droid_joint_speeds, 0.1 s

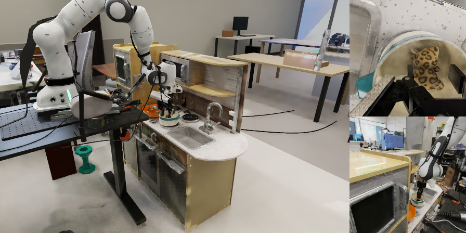R joints -26 54 11 -113 -11 164 -30, 541 -117 136, -2 11 -99, -36 93 11, 52. Camera -154 -1280 718, 50 77 -40, 84 -55 0

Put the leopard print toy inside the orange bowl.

[0.02, 0.08, -0.02, 0.05, 0.00, 0.04, 0.00, 0.41]
